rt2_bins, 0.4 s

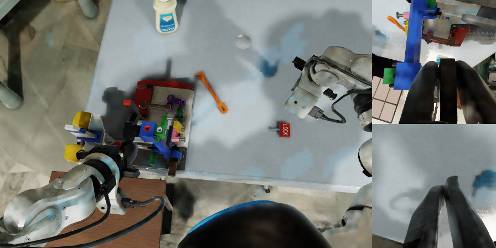R 328 -328 61, 24 -14 -96, 77 63 10, 10. L 287 86 152, 53 -44 -73, 42 88 -22, 12. Camera 111 33 661, 33 -11 -94, -32 -95 0

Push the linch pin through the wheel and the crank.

0 164 184 179 184 104 101 255 128 128 128 128 128 128 255
